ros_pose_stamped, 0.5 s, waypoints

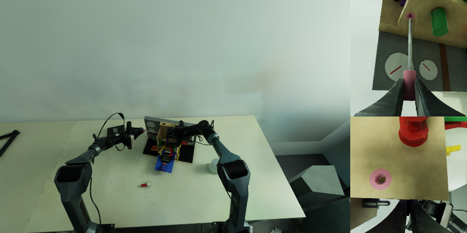R 439 -31 207, 19 81 -55, -98 21 -3, 5. L 493 137 186, 56 -78 -27, -33 9 -94, 14. Camera -54 -41 936, 66 -3 -75, -3 -100 1
right_pose: {position: {x: 0.4394, y: -0.0310, z: 0.2073}, orientation: {x: -0.557, y: 0.682, z: 0.288, w: 0.378}}
right_gripper: {position: 0.0052}
left_pose: {position: {x: 0.4934, y: 0.1371, z: 0.1857}, orientation: {x: -0.325, y: 0.729, z: -0.591, w: 0.119}}
left_gripper: {position: 0.0142}

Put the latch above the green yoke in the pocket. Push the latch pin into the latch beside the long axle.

right_pose: {position: {x: 0.4573, y: -0.0356, z: 0.2113}, orientation: {x: -0.557, y: 0.684, z: 0.283, w: 0.376}}
right_gripper: {position: 0.0000}
left_pose: {position: {x: 0.4939, y: 0.1380, z: 0.1857}, orientation: {x: -0.327, y: 0.728, z: -0.590, w: 0.122}}
left_gripper: {position: 0.0000}
